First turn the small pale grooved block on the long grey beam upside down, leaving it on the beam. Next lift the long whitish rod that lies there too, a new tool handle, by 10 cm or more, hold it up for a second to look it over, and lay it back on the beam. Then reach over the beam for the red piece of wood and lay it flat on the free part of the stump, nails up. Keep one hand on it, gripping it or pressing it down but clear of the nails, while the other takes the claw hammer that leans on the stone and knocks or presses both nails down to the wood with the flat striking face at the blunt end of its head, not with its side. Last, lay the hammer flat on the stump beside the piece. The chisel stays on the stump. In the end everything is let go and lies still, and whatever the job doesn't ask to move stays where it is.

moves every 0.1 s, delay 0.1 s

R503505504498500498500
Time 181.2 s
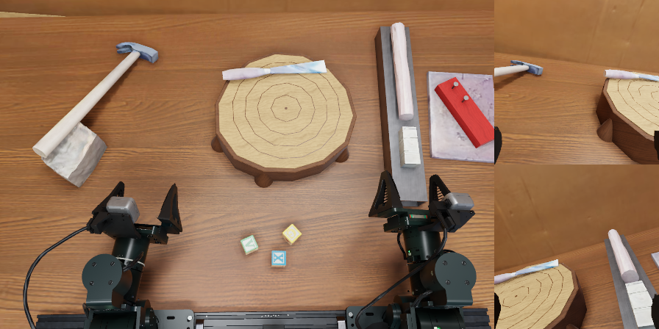C570 R571673304497501600595530503098 L452680301512511599598480490098

R506509508496500497500
R511518517492500493490
R512525522488498490490
R509527520487497490495
R508526520488495489491
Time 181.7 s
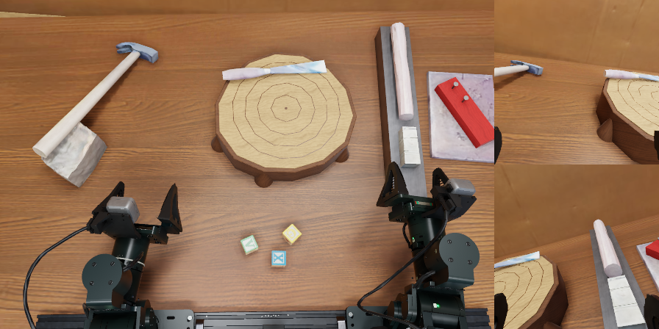C570 R576680310501513599597525496088 L452680301512511599598480490098

R510518523491495487491
R511518523490496487500
R511509523493496487492
R511496524498496488492
R510493523499497489500
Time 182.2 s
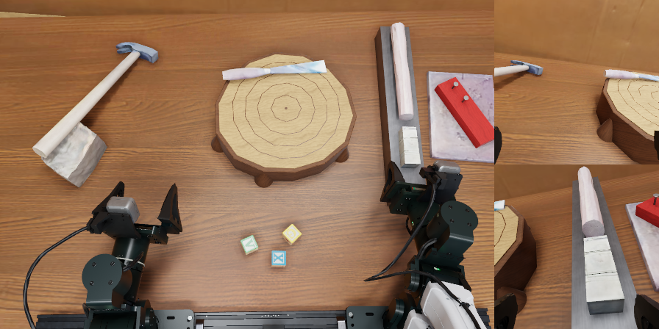C570 R581697318501535593599512494072 L452680301512511599598480490098

R508493520500497491500
R508491518501498492500
R508489517502498493500
R508487516503499494500
R508487516503499494500
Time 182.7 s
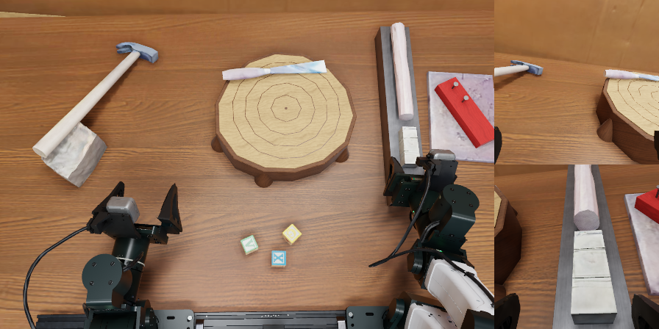C570 R583701321502542591600506496072 L452680301512511599598480490098

R508487516503499495500
R509488516503499495500
R508487515503500495500
R506485513504499496500
R505484511505500496500
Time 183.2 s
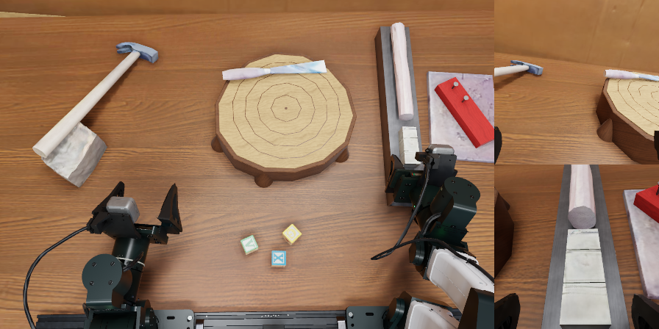C570 R584702323502545589600503496072 L452680301512511599598480490098

R505485510505500497500
R505485510505500497500
R505485510505500497500
R504487508504500498500
R503492505
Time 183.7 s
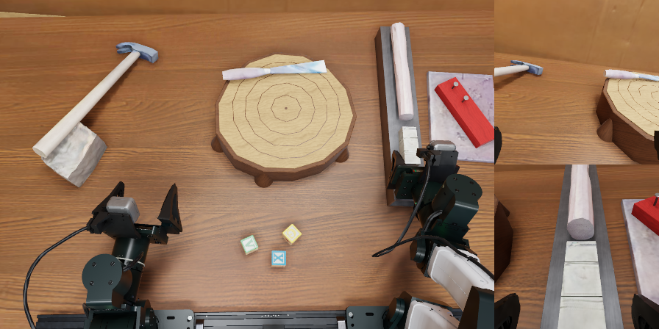C570 R585700325503542591600501497072 L452680301512511599598480490098

R501496502
R500498501
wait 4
R500504503
R500508507502500500500
R500520513502500500500
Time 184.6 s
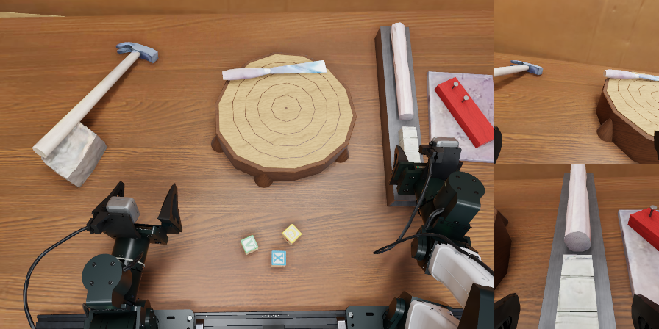C570 R586698328503538593600499497072 L452680301512511599598480490098

R499531516502500501500
R498534512499500502500
R496530508497500502500
R495516504499500502491
R495509501499501502491
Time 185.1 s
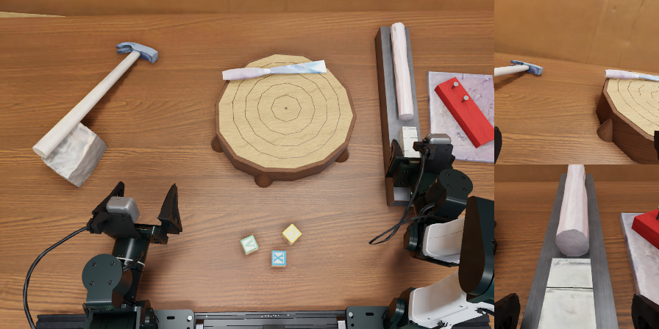C570 R587706334503533594600498497067 L452680301512511599598480490098

R496507498498501502500
R496505498498501502500
R496505498498500502500
R496505498
R497505498498500502494
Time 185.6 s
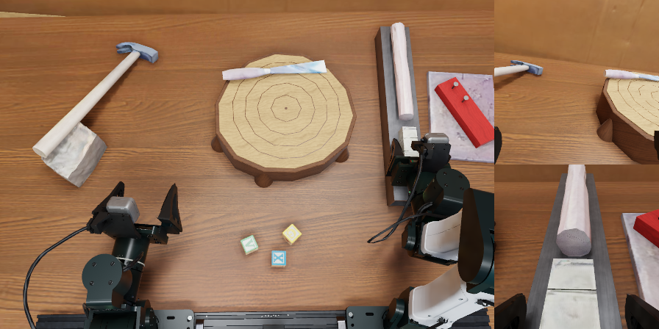C570 R586707334503533594600499497063 L452680301512511599598480490098

R498505497498501502494
R498504497
R499504497
R500504497
R500503497
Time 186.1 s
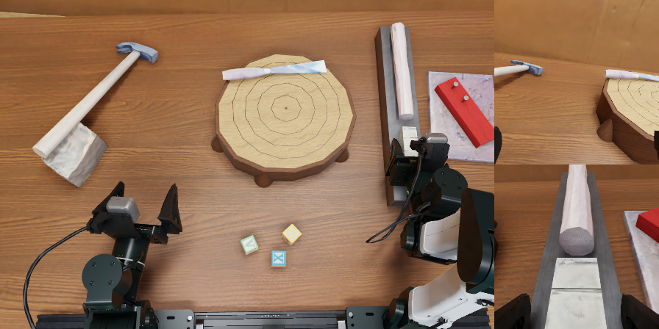C570 R586707334503533594600500496058 L452680301512511599598480490098

R500503498499500500495
R500502498499499500495
R500502498
R500501498
hold
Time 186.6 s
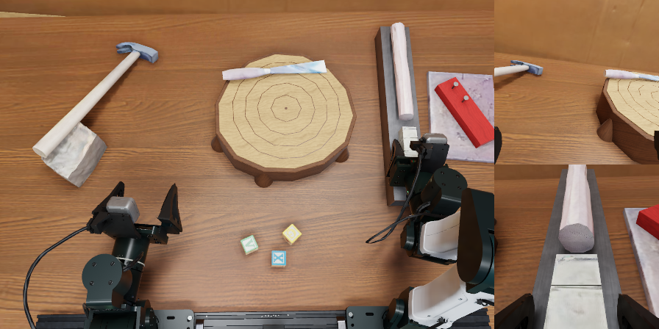C570 R586708334503534594600500496053 L452680301512511599598480490098

hold
R499500499500500499465
R499499500500500499465
R500499500501500500484
R501498500501500500489
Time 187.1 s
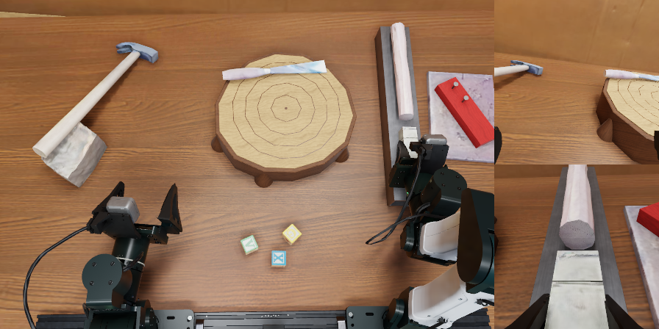C570 R586708333503535594600500496030 L452680301512511599598480490098

R500499500500500500489
R499499501500500500489
R500490501496500500490
R501482500492500500490
R501472500487500499490
R501468501485500499490
R503468501485500498490
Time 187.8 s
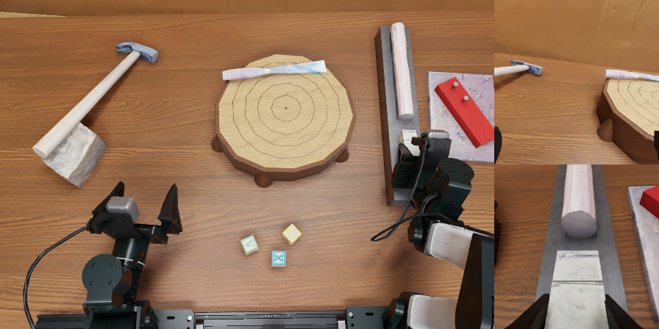C570 R585707330502552585600503496030 L452680301512511599598480490098

R503469503486500497490
R503470505486499497490
R503470506486499496490
R503470506486499496490
R503472506486499496490
